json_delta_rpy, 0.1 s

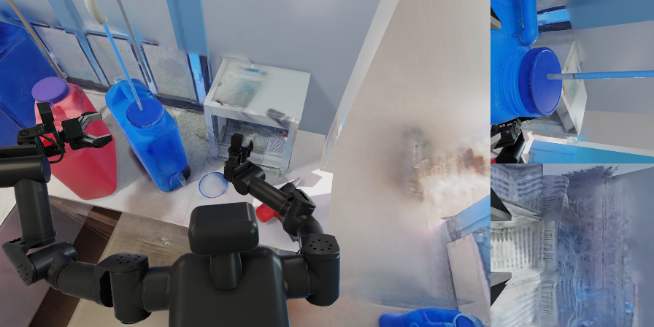R 663 -87 75, 88 -32 -36, -34 -94 0, 55. L 499 361 445, 44 -87 -22, -89 -45 -1, 95. Camera -125 -37 1185, 52 -4 -85, -8 -100 0

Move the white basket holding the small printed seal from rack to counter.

{"right": {"position": {"x": -0.3, "y": 0.2, "z": 0.5}, "grip": 0.52}}
